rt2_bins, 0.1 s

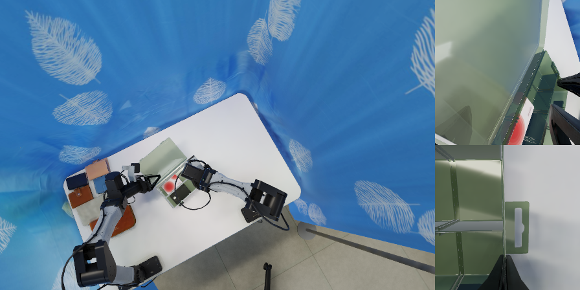R 256 -124 40, 27 7 -96, 25 -97 0, 2. L 345 71 67, 15 -82 -56, -41 -56 72, 69. Camera 106 -144 1192, 20 -9 -97, -46 -89 -1

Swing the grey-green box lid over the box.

0 128 127 127 129 128 126 255 126 129 130 131 118 121 97
